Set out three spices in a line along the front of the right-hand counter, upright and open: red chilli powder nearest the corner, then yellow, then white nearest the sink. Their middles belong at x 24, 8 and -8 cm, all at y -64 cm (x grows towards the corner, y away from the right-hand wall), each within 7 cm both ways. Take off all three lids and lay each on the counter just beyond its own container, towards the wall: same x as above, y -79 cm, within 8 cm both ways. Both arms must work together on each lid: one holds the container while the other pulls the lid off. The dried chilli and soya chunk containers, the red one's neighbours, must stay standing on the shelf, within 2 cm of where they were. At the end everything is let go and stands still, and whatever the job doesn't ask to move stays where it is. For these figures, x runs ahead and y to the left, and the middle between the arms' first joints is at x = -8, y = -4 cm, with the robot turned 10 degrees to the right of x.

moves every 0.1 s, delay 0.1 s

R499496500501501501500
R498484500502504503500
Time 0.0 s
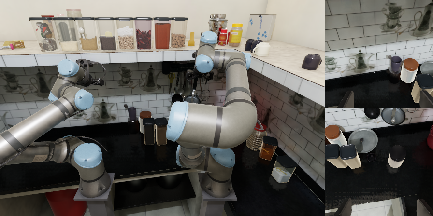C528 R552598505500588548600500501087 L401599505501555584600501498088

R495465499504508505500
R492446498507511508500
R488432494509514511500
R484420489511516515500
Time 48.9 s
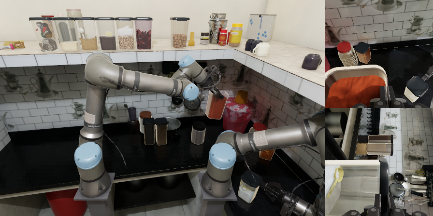C528 R645725435434505575496400503011 L589618489575566503501504400004

L499525498500505499496
L499511499
L500503500
hold
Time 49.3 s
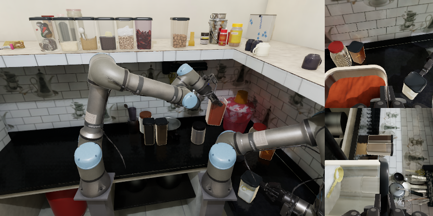C528 R645725435434505575496400503011 L588624489575566500497504400004

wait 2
L504503501
L513511505500502500496
L527525511500504500496
L539540518500506499496
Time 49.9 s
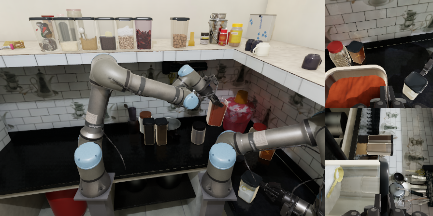C528 R645725435434505575496400503011 L591627490575566499495504400004

L547556523500507499496
L551571527500509499496
L551585529499510499496
L546597530499510498496
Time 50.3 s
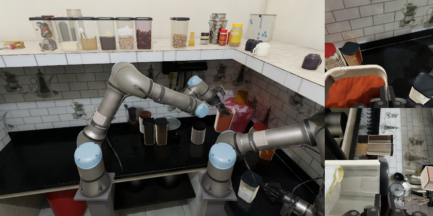C528 R645725435434505575496400503011 L608648498575565492486504401004

L538606530499510497496
L529611528500510497496
L520612524499510497496
L510607519499509497496
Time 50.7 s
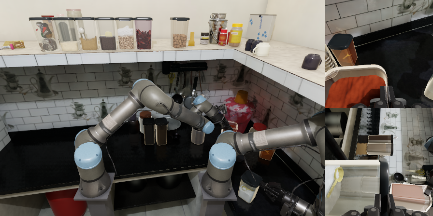C528 R645725435434505575496400503011 L622687509576562481473504404004

L502598515499507497496
L497582511500506497496
L495563506500505497496
L496539503500503498496
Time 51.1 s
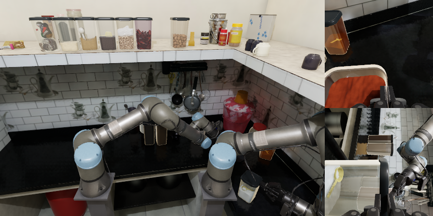C528 R645725435434505575496400503011 L622721514576559474465504407004

L498516501
L500503501
hold
hold
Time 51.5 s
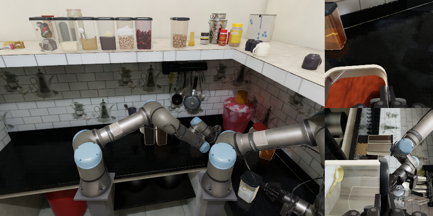C528 R645725435434505575496400503011 L622728515576558472463505407004

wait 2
L500500500500500500540
L500500500500500500540
L500494500500500500540
L500488500500500500540
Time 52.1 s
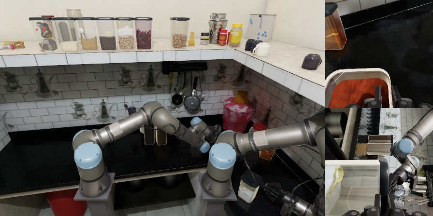C528 R645725435434505575496400503011 L622728515576558473463505407023

L500483500500500500540
L500483500500500500540
L499488500500500500535
L499494500500500500523
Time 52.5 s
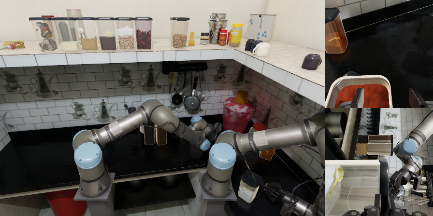C528 R645725435434505575496400503011 L622723515577558473463505407070

L499499500500500501511
hold
hold
hold
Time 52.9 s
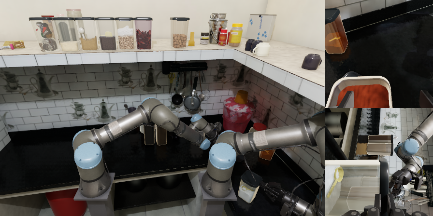C528 R645725435434505575496400503011 L622722515576559473463505407087

hold
L514500476500506497500
L537501432502517491500
L544503413502521488500
L527506443502513493500
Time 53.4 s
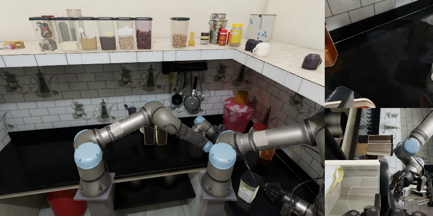C528 R645725435434505575496400503011 L629721501576554464453509412087

L507505483500504498500
L499503500
L499502499
L499504500
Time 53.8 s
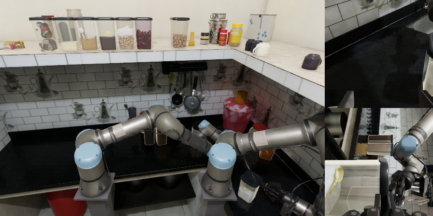C528 R645725435434505575496400503011 L634722492576551459446512416087

L500502501
L500502501
L499502500
hold
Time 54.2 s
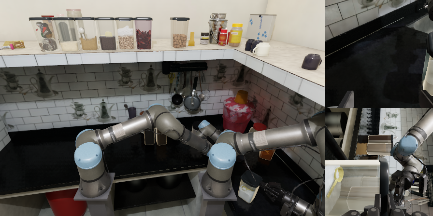C528 R645725435434505575496400503011 L634722492576551459446512416087

hold
hold
L496533462498508503500
L482591394493523507500
L483582403494520506500
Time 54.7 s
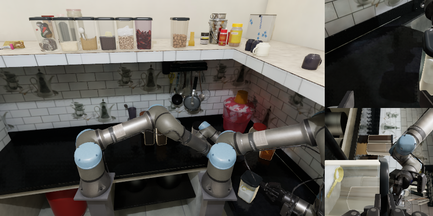C528 R645725435434505575496400503011 L633730484572552453441509420087

L478571415493518505500
L489528465497507502500
L492520473498506502500
hold
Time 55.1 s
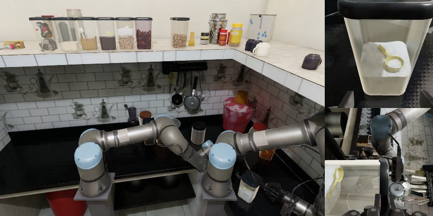C528 R645725435434505575496400503011 L626753456557552436426500433087

L502497500
L502497500
L502497500
hold
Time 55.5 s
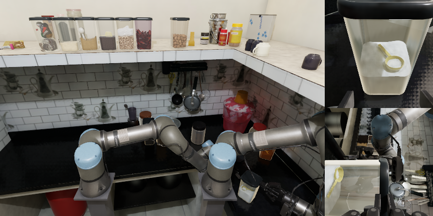C528 R645725435434505575496400503011 L626753456557552437426500433087

hold
hold
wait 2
L508509492
L521526478500501500500
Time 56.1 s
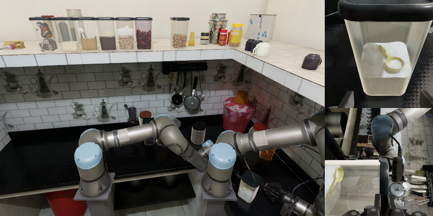C528 R645725435434505575496400503011 L627752456557552437426500433087

L524535471
L513526481
L502511494
L498503500
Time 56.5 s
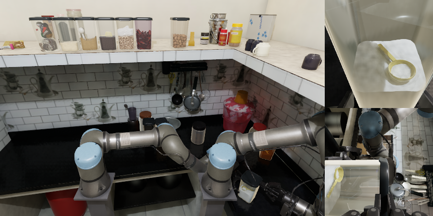C528 R645725435434505575496400503011 L634761449557552436425500434087

L498503500
L498503500
hold
hold
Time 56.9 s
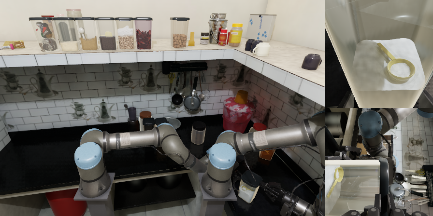C528 R645725435434505575496400503011 L633761448557552436425500434087

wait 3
R500500500500500500517 L500501500500501500485
R500500500500500500517 L500500500500501500485
R500500500500500500517 L500500500500501500487
R500500500500500500508 L500500500500500500489
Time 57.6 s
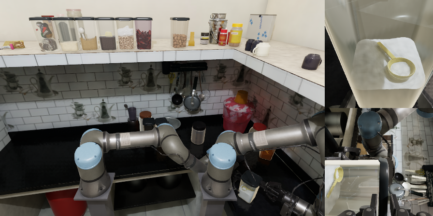C528 R645725435434505575496400503024 L633761448556552436425500434084

L500500500500500500489
L500500500500500500489
R500500500496500497500
R498499502490500491500
R498498502487500488500
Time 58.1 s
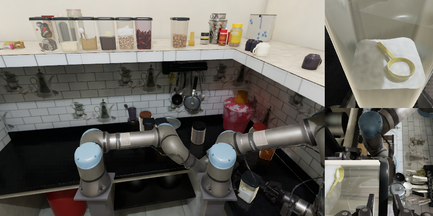C528 R645725435434508575493400505028 L633761449556552436425500434084

R499498501492500492500
R500499500497500497500
hold
hold
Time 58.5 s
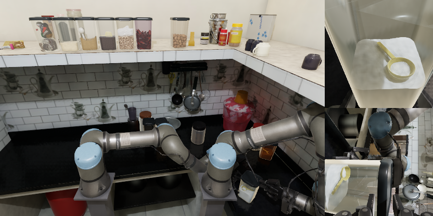C528 R645725436435521573485402514028 L633761449556552436425500434084

hold
hold
R501500500500500500472
R500499500500500500472
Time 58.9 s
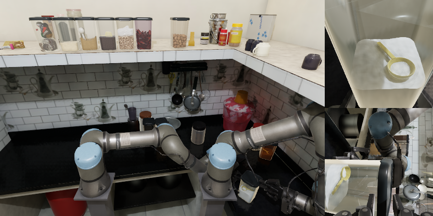C528 R645725436435521573485402514028 L633761449556552436425500434084

R500499500500500500473
R500499500500500500488
R500498500499500500489
R500496500499500499489
R500494500498500498490
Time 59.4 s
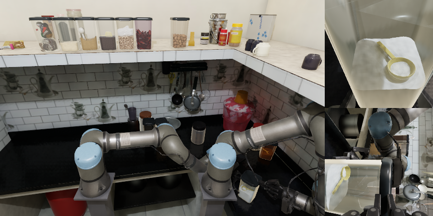C528 R645724436435522573484402515012 L633761449556552436425500434084

R500494500
R500490500500500500490
R500487500502500502490
R500483500503500503490
